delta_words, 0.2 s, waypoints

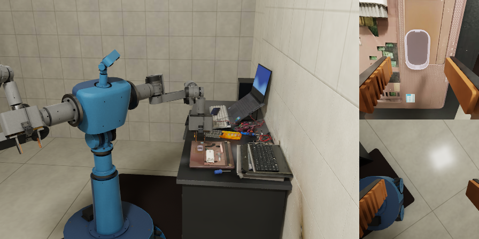R -568 513 1094, 28 93 -25, -67 0 -74, 68. L 121 749 1708, 0 100 0, -100 0 4, 45. Base. Head 36 52. Camera 834, 0 34 94, 100 0 0

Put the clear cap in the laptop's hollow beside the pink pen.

R right 0 L right 1 down 6 tipaway 0 open 1 B500500500 E499500
